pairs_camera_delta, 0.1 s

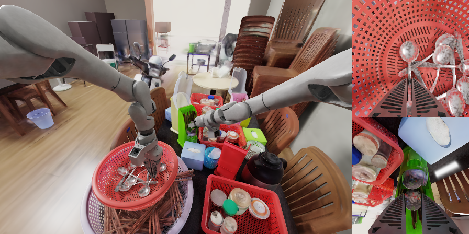R 105 46 885, -37 17 91, -87 28 -40, 40. L -103 271 663, 5 89 46, -90 -15 40, 8. Base. Camera 746, 1 -81 -58

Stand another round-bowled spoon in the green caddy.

R: position x=-1 y=+3 z=+3 grip=+15 | L: position x=+0 y=-1 z=+0 rotation rx=+0.1 ry=+0.0 rz=+0.0 grip=-8 | base forward=+0 left=+0 turn_left=+0.0
